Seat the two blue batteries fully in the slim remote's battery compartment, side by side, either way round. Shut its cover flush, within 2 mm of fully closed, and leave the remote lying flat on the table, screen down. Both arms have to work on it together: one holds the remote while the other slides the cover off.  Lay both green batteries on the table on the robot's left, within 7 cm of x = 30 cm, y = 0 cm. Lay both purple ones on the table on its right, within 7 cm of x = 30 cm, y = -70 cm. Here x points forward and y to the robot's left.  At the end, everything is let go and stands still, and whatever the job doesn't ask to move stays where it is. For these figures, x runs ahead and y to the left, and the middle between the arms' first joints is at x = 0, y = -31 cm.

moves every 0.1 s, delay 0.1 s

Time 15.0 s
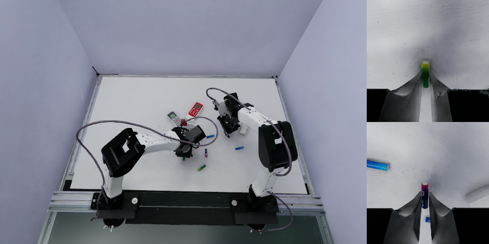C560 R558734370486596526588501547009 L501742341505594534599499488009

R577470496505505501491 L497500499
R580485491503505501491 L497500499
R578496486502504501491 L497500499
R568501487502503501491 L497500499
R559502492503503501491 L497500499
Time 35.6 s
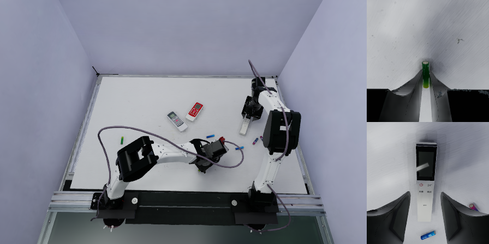C560 R586735392511596527592501461043 L524742325528594520560499420009

R502517501500503499500
R502516499500503499500
R502515497499503499500
R502514496499503499500
R502513496499503499500
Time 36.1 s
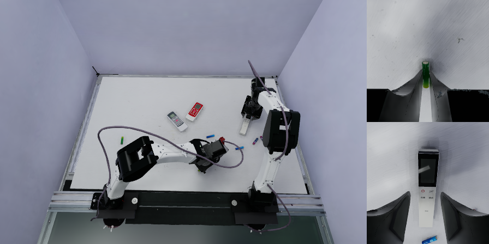C560 R586736394511595529592501461043 L524742325528594520560500420009

R502513496498503499500
R502513495498503499500
R502511496498502499500
R502507497
R502502500
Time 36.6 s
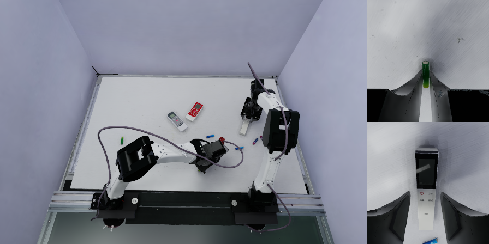C560 R587739392511596526591501459043 L524742325528594520559500420009

hold
hold
hold
hold
hold
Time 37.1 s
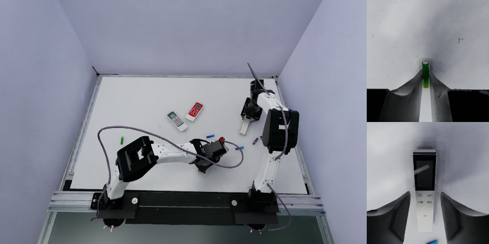C560 R587739393512596527591500459043 L524742325528594520559500420009

R500499500500500500460 L494493498499500503492
R500499500500500500460 L488486495498500506492
R500500500500500500471 L489466498498502504492
R500500500500500501475 L495446501499503499492
R500500500500500500474 L489434512500504493492
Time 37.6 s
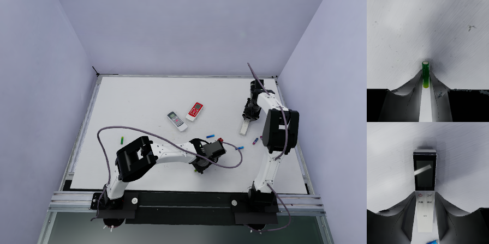C560 R587739393512596527591500459026 L518742324519596519559504419009

R500500500500500500474 L483426523502504486492
L461440531502504486492
L441462530500505489492
L430485526498506494492
L432494525498508494492
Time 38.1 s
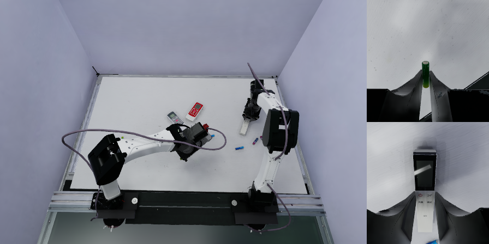C560 R587739393512596527591500459026 L498725334521595522559505419009

L436494527499509492492
L438492529500509490492
L440490532502509489492
L440491534503510489492
L440493535504509490492
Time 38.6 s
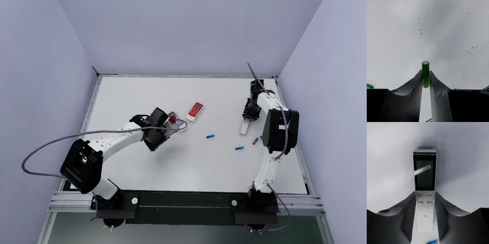C560 R587739393512596527591500459026 L460727346519596518560503420009

L440494536504508491492
L448496537506506491492
L455500538507505491492
L471509534506505491492
L483515532507505491492
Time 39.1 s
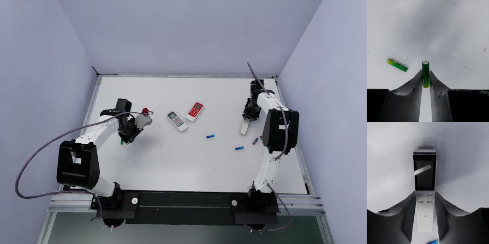C560 R587739393512596527591500459026 L432730354519597517563501422009

L499518528508505491492
L508520522507504491492
L514517518506504491492
L514511519507502491492
L514506520508502491492
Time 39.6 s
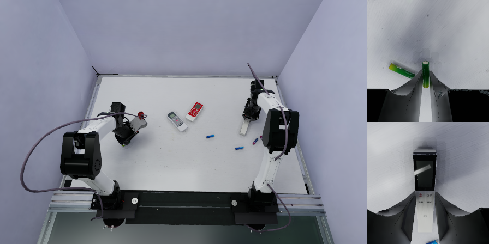C560 R587739393512596527591500459026 L428739355520597515561500420009

L513504518507501491492
L513501518506501492492
L513499518506501492492
L513496518506501492492
L513495517506501492492
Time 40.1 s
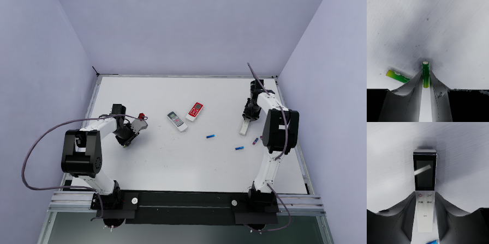C560 R587739393512596527591500459026 L428742356520597516560500420009

L513495516506501492492
L513495516506501492492
L512496515505501492492
L510496512504501494492
L507496509503500495492
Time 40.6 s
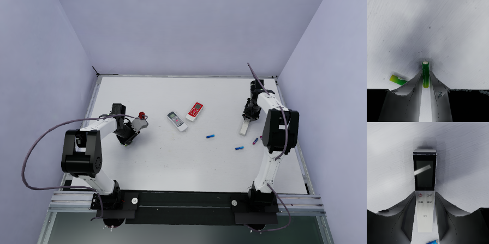C560 R587739393512596527591500459026 L431742358525595518559500420009

L504495508502500497492
L502495506
L500496505
L498498501
L498500499
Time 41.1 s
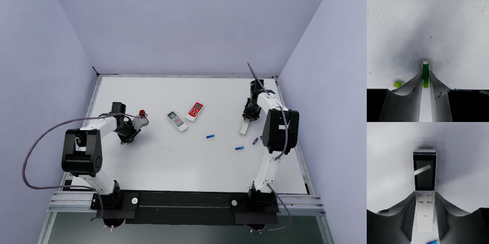C560 R587739393512596527591500459026 L432741360528594520559500419009

L498500499
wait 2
L499501498
L499501497
L499501498
L499501498
L499501498
hold
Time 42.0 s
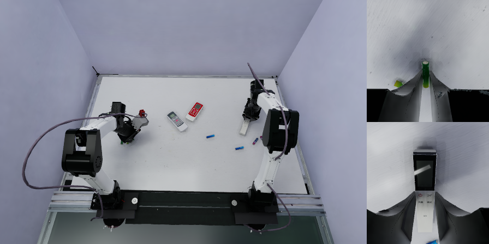C560 R587739393512596527591500459027 L432741360528594520559499419009

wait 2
R497492493497500502490 L499500500500500501517
R495485487495500503490 L499500500500500501517
R484464492498498510490 L500493492497499501515
R473444498502496516490 L501486484493499501500
R454429502511493529490 L505467488495499501500
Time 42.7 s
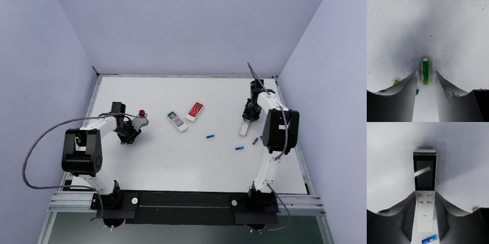C560 R585737390508597523591502460027 L432740359528595517559498420025

R439420502518492539490 L508450495499499501500
R423423490520490550490 L510442502503499500500
R413432481520487557490 L511442504505500500500
R410446474517486561490 L509458499
R410451474515485562490 L507471496500500500500
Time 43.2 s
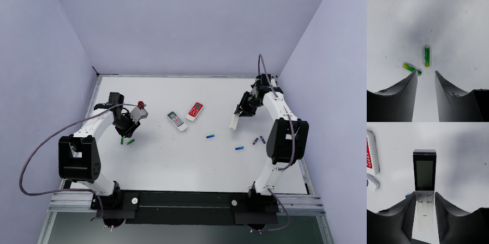C560 R565718388465586537583547470027 L434724361527594521560500420025

R416451476515486559490 L505485493
R421447478516486555490 L504490495
R429445480518487549490 L503493496
R438444483519487544490 L503493498
R450445486520488539490 L503493500
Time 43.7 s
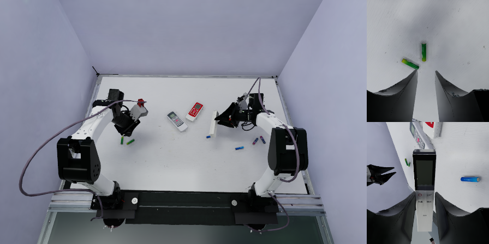C560 R535714375419544538539590479026 L434720360527594518560498420025

R457446488520489535490 L503493500
R463452486520489531490 L503493501
R465463483518489527490 L502494501
R472476482513489521490 L501497501
R479483484509491516490
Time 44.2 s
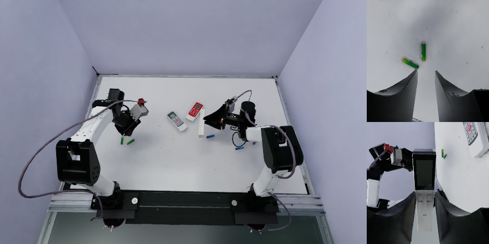C560 R521707371407512535509599491027 L435718360527594520560500420025

R489480489509493510490
R495481492509495507490
R498484493508496504490
R499489494506497502490
R499493494505497501490
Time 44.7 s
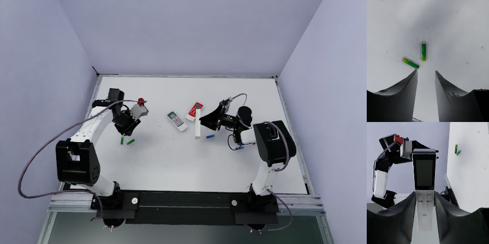C560 R518703370405502533501600496027 L435718360527594520560500420025

R500495494504497501490
R500495495504497501490
R500496496503498501490
R499498498
hold
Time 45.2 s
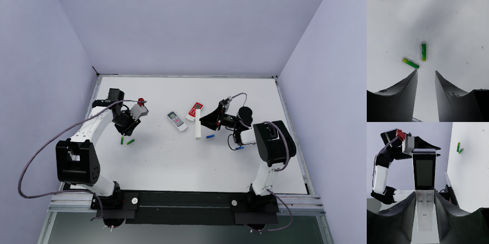C560 R518702369405500530500600499027 L435718360527594520560500420025

hold
hold
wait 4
L509497506503492494505
L518494511505483488505
L531488515509475480500
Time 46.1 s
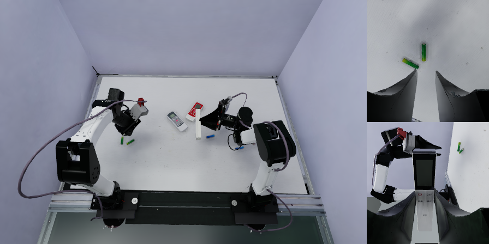C560 R518702369405500530500600500027 L436718361528593523564500423029

L541483515513470474500
L554477512514465465500
L561472512515461459500
L567468511512459451500
L569465511509460446500
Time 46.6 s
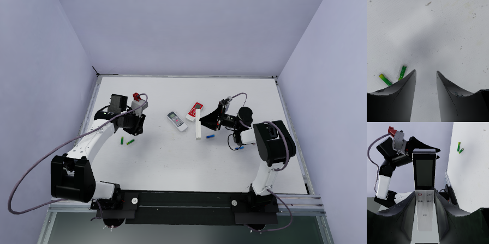C560 R518702369405500530500600500027 L453713361542577549587483453029

L569462511505464440500
L567460510502468436500
L561459510499473434500
L556456510498476433500
L548453512500480433500
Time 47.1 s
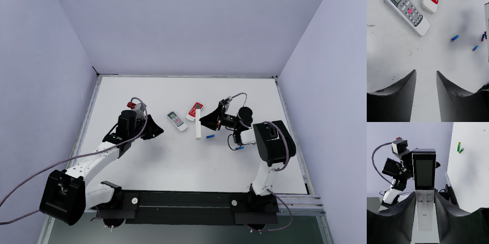C560 R518702369405500530500600500027 L477708359561545565568428487029

L543452512502482434500
L539463510501485441500
L539467506501488447500
L539472503502491458500
L536475502503493468500
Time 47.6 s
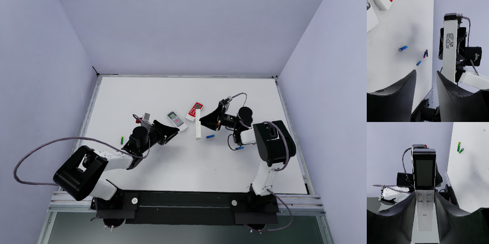C560 R518702369405500530500600500027 L494709358568519571524403503029

L524470504506494477500
L517467507507495483500
L508467510508495487500
L503472509507495491500
L499481507506496494500
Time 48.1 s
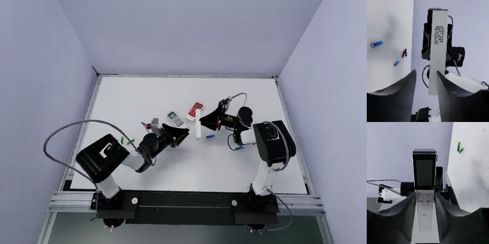C560 R518702369405500530500600500027 L504705358568506573504400504029

L498487506505497496500
L499487505505498496500
L499488505504498496500
L499489504504498497500
L499491503503498497500
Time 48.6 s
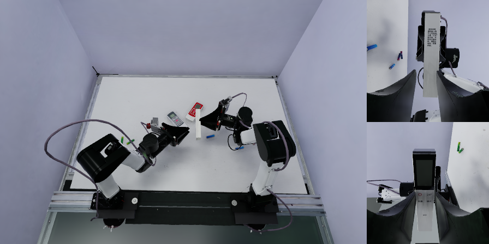C560 R518702369405500530500600500027 L504704358567503574502400502029

L499495502
L500498501
hold
hold
hold
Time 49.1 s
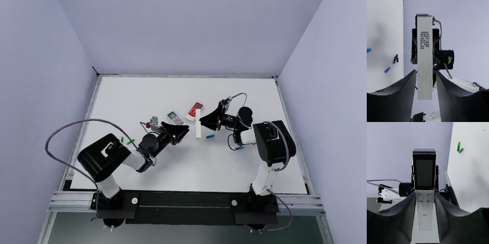C560 R518702369405500530500600500027 L503702359566499575499400500029

hold
L506502500499500501525
L511503501499499501525
L516504500499500501518
L516507500
L513508501498499503500
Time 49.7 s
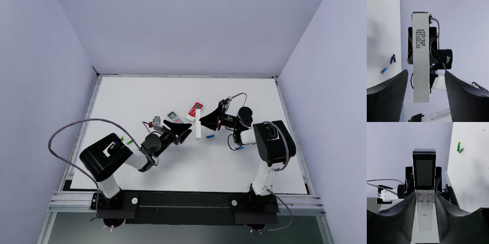C560 R518702369405500530500600500027 L508701359566498575498400499054

L511507501498499502500
L510507501498499503500
L509509500498500503500
L506509500498500503500
L503509500498500503500
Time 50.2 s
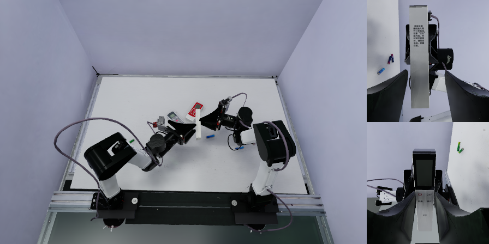C560 R518702369405500530500600500027 L512700359566497575497400498054

L501509500498500503500
L501508500498500503500
L501508500498500503500
L501508500498500503500
L501508500498500503500
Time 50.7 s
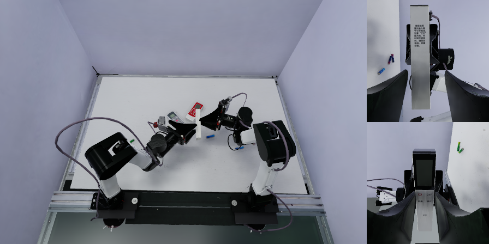C560 R518702369405500530500600500027 L512701359566498575498400499054

L500506500
L500504500
hold
hold
hold
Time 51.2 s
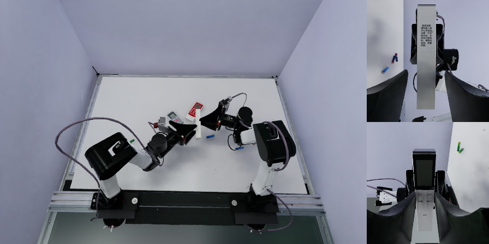C560 R518702369405500530500600500027 L512702359566501575500400501054

hold
L500499500501500500460
L500499500501500500460
L500499500501500500460
L500499500501500500475
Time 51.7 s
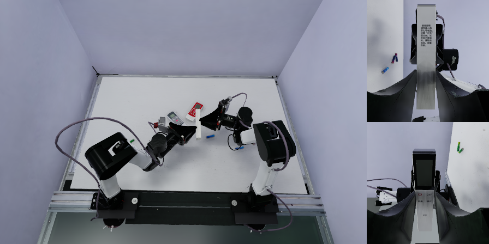C560 R518702369405500530500600500027 L512702359566501575500400501026

L500499500501500500475
L500499500501500500475
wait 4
L500500496
L500500493
L500500490
L500500487
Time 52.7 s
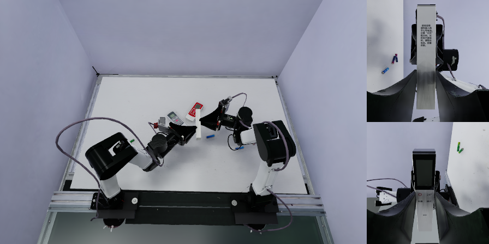C560 R518702369405500530500600500026 L512702359565501576500400500026

L499500483
L499500480
L499499482
R501499503 L499499484499503500490
R502499504 L500499486499504500490
